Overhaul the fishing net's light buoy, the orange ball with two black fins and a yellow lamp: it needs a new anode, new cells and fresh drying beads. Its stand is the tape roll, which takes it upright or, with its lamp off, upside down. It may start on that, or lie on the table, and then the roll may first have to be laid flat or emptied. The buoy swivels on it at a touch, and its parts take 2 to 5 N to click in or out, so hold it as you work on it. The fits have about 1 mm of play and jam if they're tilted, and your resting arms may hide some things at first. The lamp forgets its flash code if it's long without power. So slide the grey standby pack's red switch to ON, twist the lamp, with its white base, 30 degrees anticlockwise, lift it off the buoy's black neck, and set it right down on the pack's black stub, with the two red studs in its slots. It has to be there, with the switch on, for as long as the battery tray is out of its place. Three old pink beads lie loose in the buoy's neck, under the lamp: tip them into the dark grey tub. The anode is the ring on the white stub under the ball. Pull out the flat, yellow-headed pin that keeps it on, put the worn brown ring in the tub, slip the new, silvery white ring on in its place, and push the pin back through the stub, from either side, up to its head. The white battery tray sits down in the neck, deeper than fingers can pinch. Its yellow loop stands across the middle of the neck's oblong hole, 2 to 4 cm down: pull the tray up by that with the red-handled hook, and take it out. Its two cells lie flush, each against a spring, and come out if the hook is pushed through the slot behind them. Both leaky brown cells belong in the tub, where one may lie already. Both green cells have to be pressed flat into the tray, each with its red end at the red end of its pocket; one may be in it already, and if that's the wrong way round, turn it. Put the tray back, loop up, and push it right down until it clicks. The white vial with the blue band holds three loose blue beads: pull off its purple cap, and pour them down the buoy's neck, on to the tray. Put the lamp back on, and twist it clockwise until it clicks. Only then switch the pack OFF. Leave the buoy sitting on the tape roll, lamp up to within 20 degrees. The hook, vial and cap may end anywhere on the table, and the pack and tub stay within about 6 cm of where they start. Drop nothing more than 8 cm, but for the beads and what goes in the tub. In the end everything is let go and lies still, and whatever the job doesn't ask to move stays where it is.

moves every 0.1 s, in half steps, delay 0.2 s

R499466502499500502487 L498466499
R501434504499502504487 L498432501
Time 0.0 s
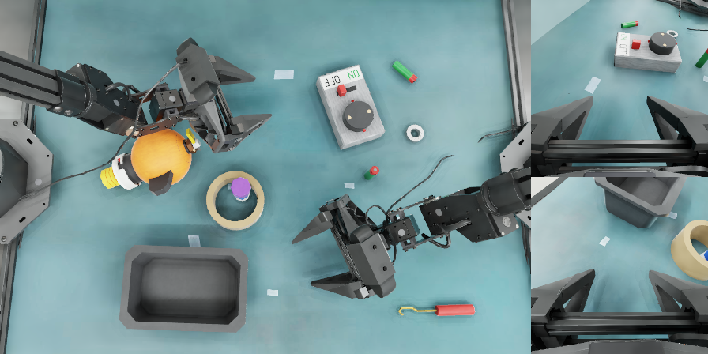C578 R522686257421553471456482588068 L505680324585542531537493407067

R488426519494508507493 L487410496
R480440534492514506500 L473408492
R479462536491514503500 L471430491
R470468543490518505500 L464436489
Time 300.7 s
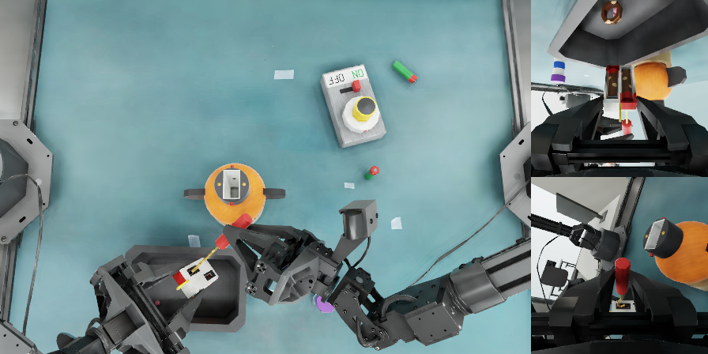C578 R495651269418521553542585531015 L481664250560565546439500580037

R488508490
R488506490
R488506490
R489506488
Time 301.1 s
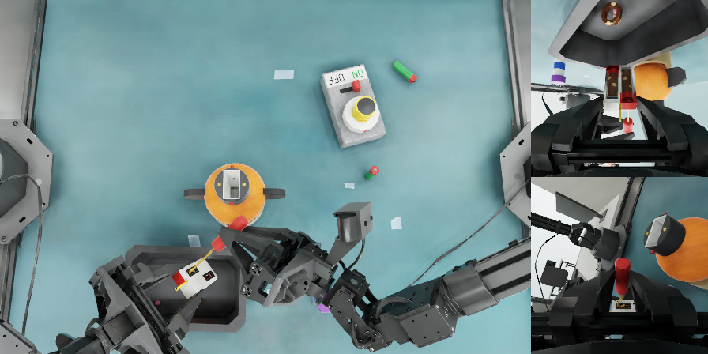C578 R493653268418521553542585532015 L481664250560565546439500580037

R489506488
R488506490
R489504488
R492502491
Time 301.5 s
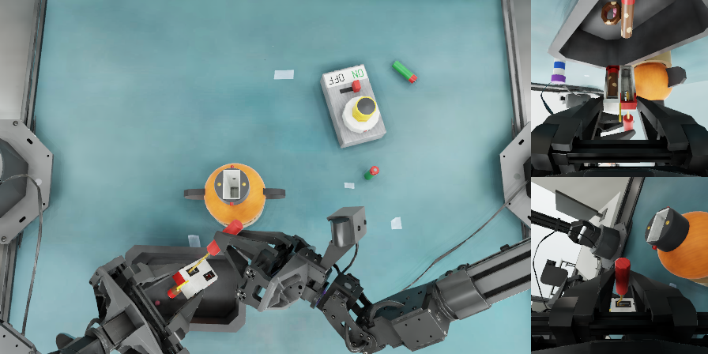C578 R492654266418521553542585532015 L481664250560565546440500580037

R495500494
R497500497
hold
hold
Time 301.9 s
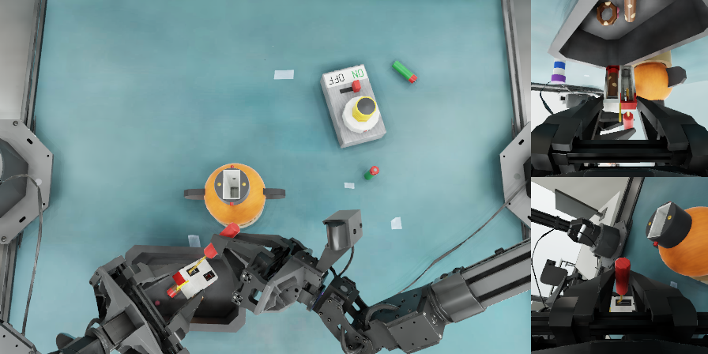C578 R491654266418521553542585532015 L481664250560565546440500580037

hold
R501496498
R504492499
R508488500
R512484503
R513484506
R514480508
R516478509
R516482509
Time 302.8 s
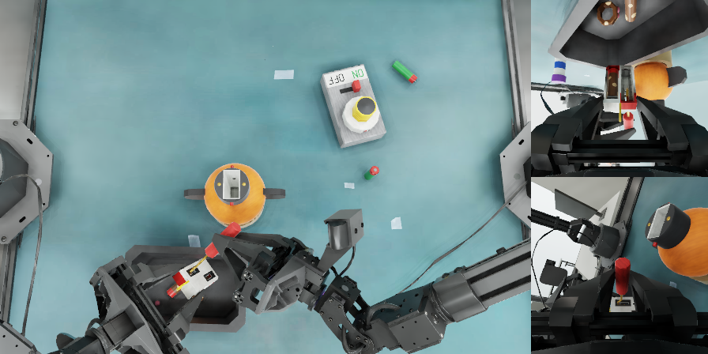C578 R492654266418521553542585532015 L481663250561565546440500580037

R516482509
R516480511
R516480511
R516482511
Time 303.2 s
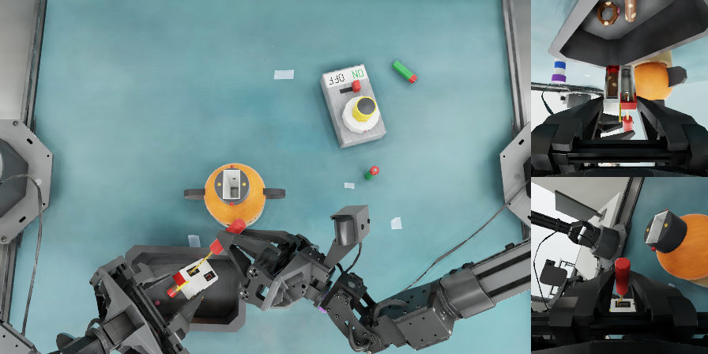C578 R494652267418521553542585532015 L481663250561565546440500580037

R516482511
R514480510
R514482510
R515482513
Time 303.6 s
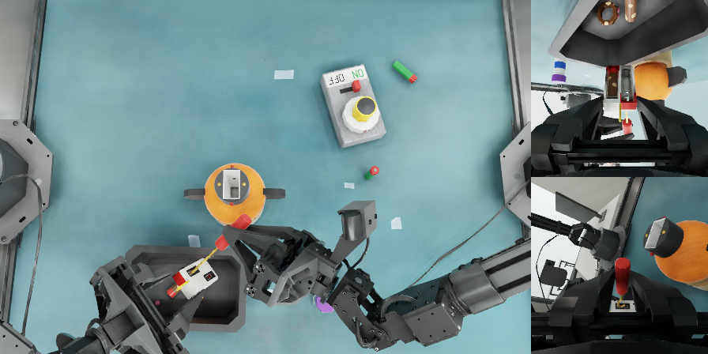C578 R496651269418521553542585532015 L481664250561565546440500580037

R515484513
R510486509
R506490508
R505490506
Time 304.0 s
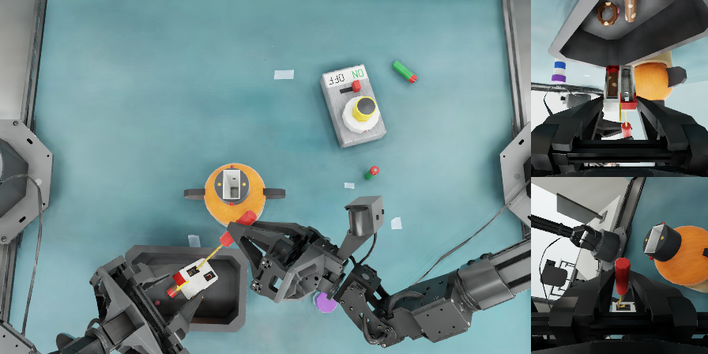C578 R497649270418521553542585532015 L481664250561565546440500580037

R505492506
R505492506
R507492506
R505492504
R503492503
R503496503
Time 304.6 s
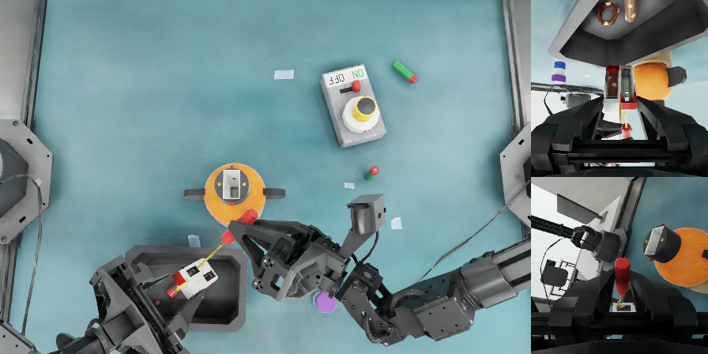C578 R497649270418521553542585532015 L481664250561565546440500580037

R503494503
R503496503
R503494503
R503496503
R503496503
R503494503
R503496503
R503494503
R503494503
R503494503
R503494503
R503494503
R502496501
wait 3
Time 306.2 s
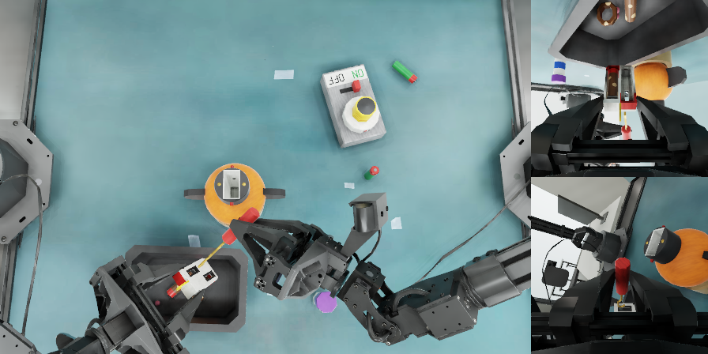C578 R498648270418521553542585531015 L481664250560565546440500580037

R504506501
R507512498
R507516496
R509520492
R507522490
R510528488
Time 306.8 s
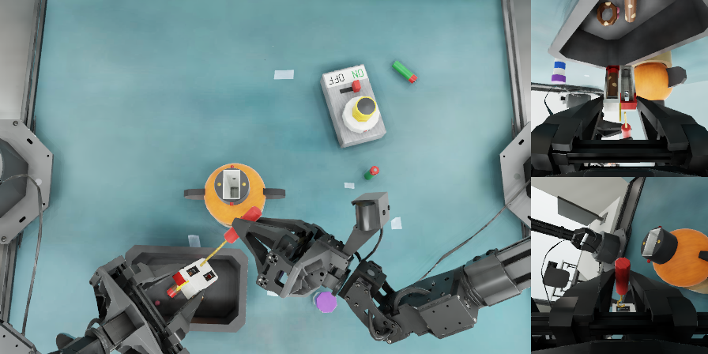C578 R499649271418520553541586530015 L481664250560565546440500580037

R508530486
R509534484504498495490
R506530487504498495490
R508530488
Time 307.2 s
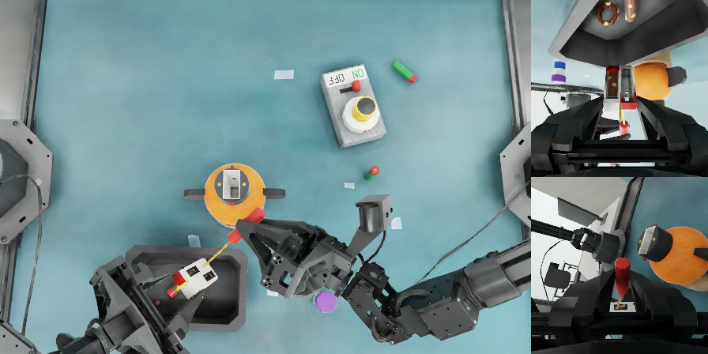C578 R500651270418520553541586530015 L481664250560565546440500580037

R510530488
R508528488
R505524489
R503520490
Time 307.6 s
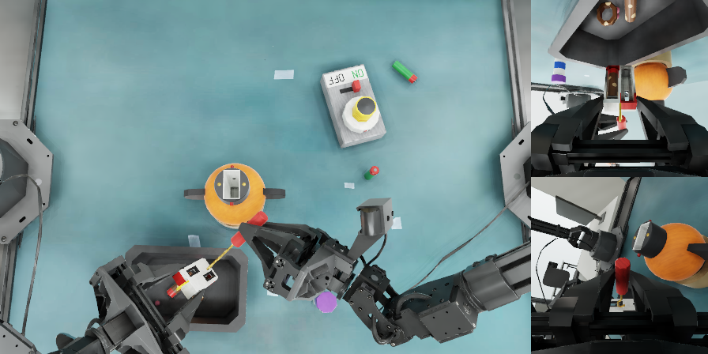C578 R501653269418520553541586530015 L481664250560565546440500580037

R502518492
R502518492
R502512494
R501508496
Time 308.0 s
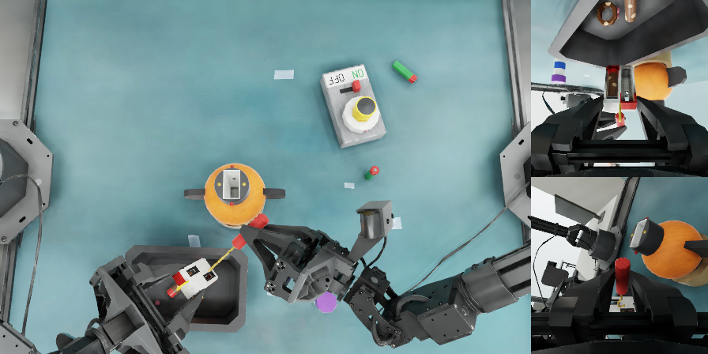C578 R501655269418521553542586531015 L481664250560565546440500580037

R502506499
hold
hold
hold
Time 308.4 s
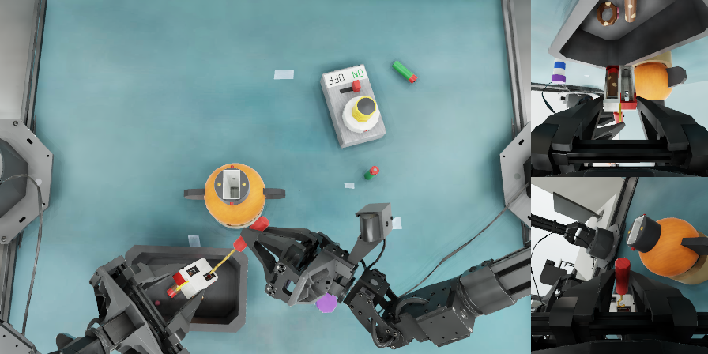C578 R501656268418521553542585531015 L481664250560565546440500580037

R502506499
R502508499
R503506497
hold
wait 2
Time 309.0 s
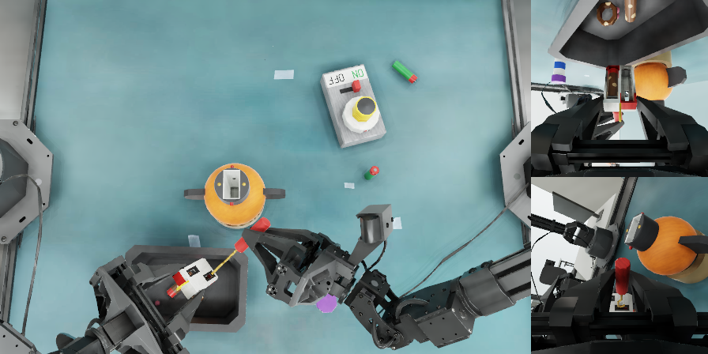C578 R501656268418521553542585531015 L481664250560565546440500580037

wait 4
R498504499499500502490
R497504497
R495506496501498504490
R493506496500496506490
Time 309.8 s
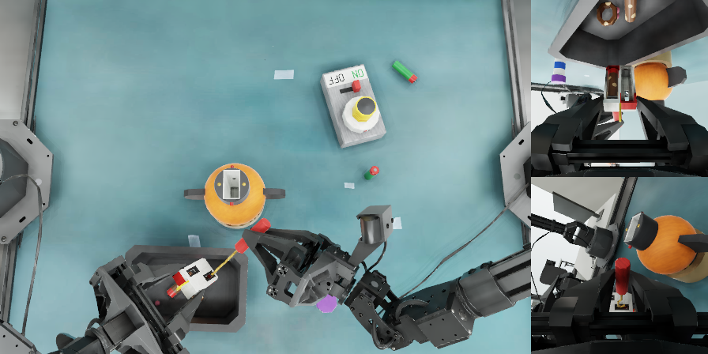C578 R501657268418521553542585531015 L481664250560565546440500580037

R490506493
R492506493
R488506492
R487502488
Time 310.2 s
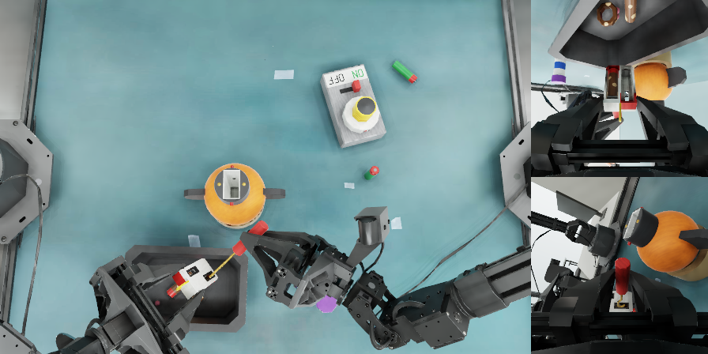C578 R501659267417519552540586532015 L481664250560565546440500580037

R485500487
R485500487
R485502487
R487502488
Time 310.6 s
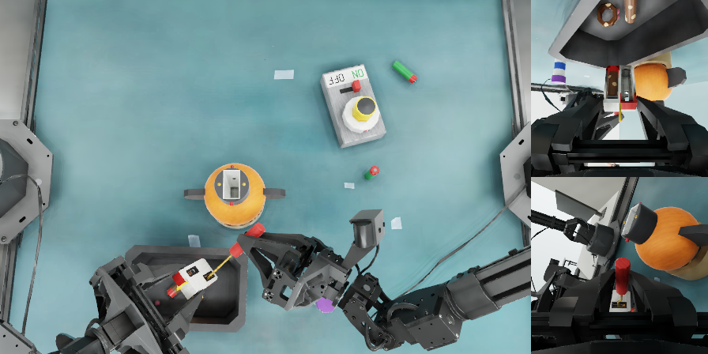C578 R499660266417519552539586532015 L481664250560565546440500580037

R487500488
R485498487
R488496490
R492494493
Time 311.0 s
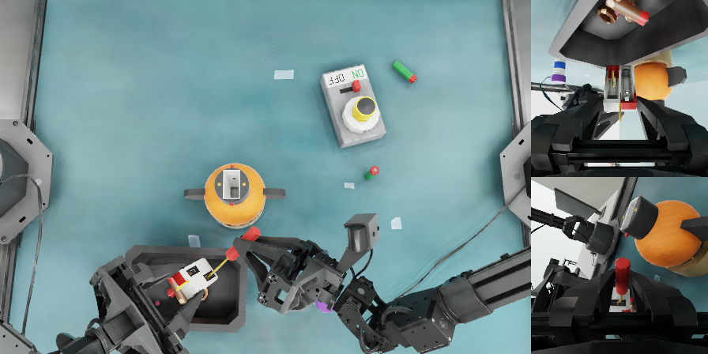C578 R498662265417519552539586532015 L481664250561565546440500580037

R493492494
R493492494
R495492496
R495492496
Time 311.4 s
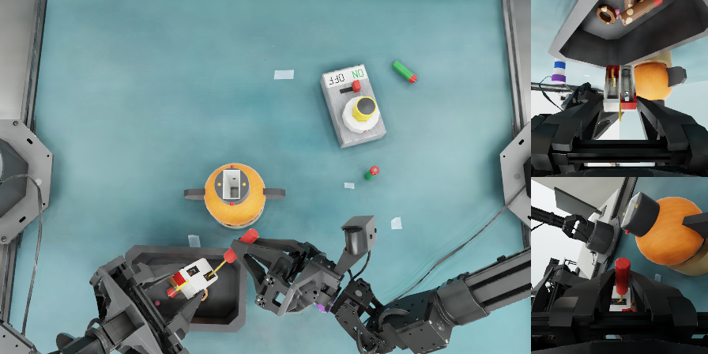C578 R497662265417519552539586532015 L481664250561565546440500580037

R495494496
R495492496
R495492496
R495492496
R495492496
R495492496
R495492496
R495492496
R495492496
R497492497
R497494497
R497494497
R497494497
R497494497
R497492497
R497492497
R497492497
R497494497
R497494497
R498490499
R500488500
R505484504
R508480507
R508480507
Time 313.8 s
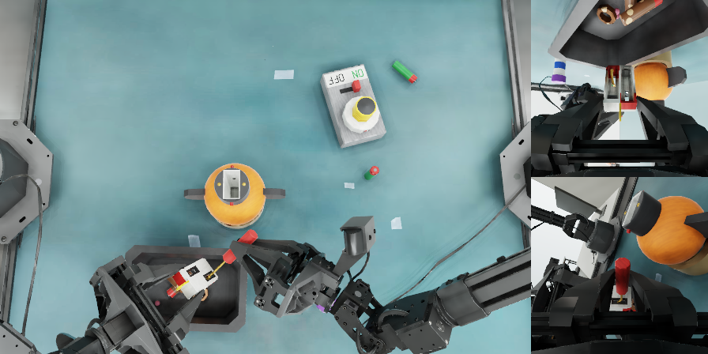C578 R497662264416519552539586533015 L481664250561565546440500580037

R510478509
R512478510
R512478508
R512478510
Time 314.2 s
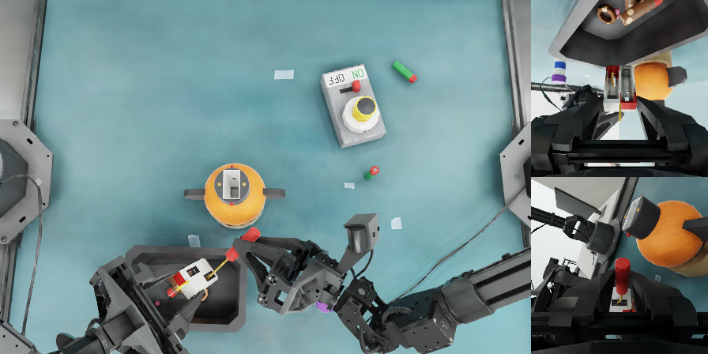C578 R499660265417519552540586533015 L481664250561565546440500580037

R512478510
R510478509
R512480508
R512480510
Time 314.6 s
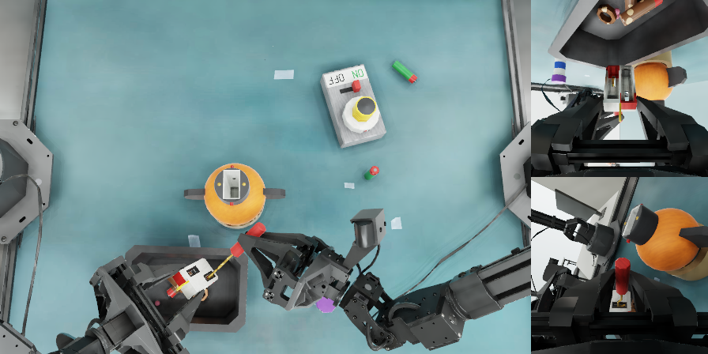C578 R500659267417519552540586533015 L481664250561565546440500580037

R512480510
R512478510
R512480510
R512480510
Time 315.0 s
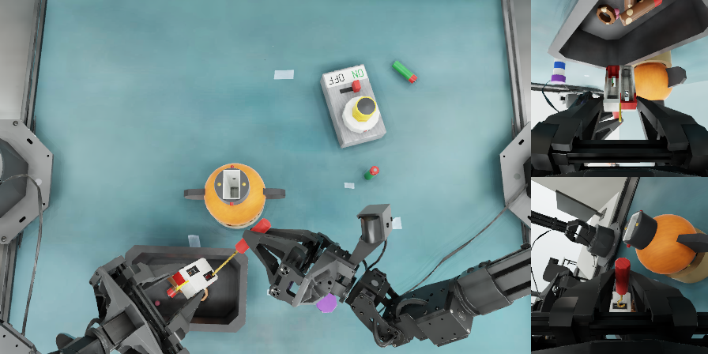C578 R502657268417519552540586533015 L481664250560565546440500580037

R506484508
R505488506
R501490504
R501488504
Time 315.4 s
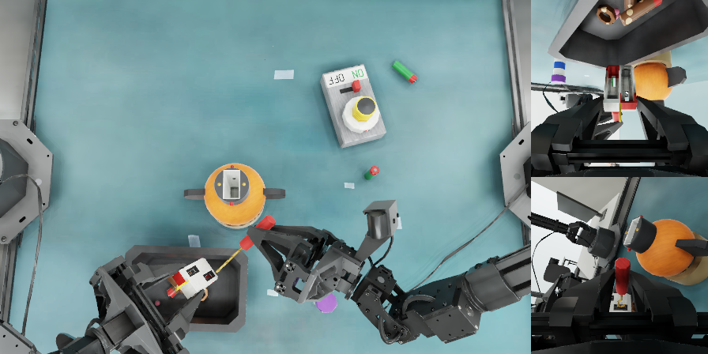C578 R503656269416519552540586533015 L481664250560565546440500580037

R501488504
R501488504
R501490504
R501490504
R501492502
R501494502
hold
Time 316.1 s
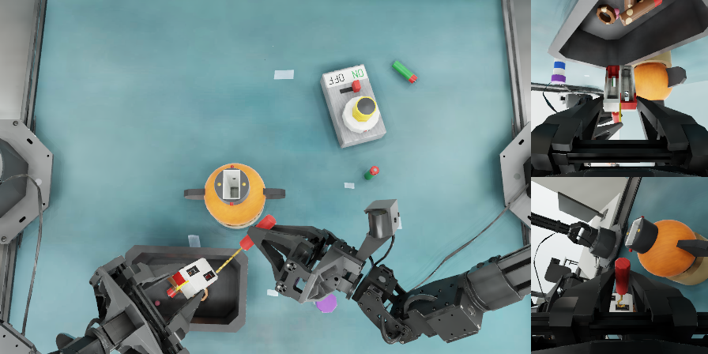C578 R503655269416519551539586532015 L481664250560565546440500580037

hold
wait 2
R521490514498502499490
R540476528496504501490
R546482522488514505490
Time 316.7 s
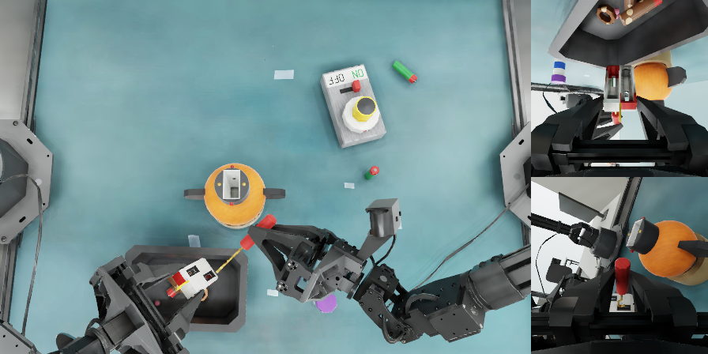C578 R504655269416519551539586532015 L481664250560565546440500580037

R547498512481522509490
R543516496476526512490 L499482502
R543520488474526511490 L498464501498498501490
R540524485472528510490 L486444511486492498490
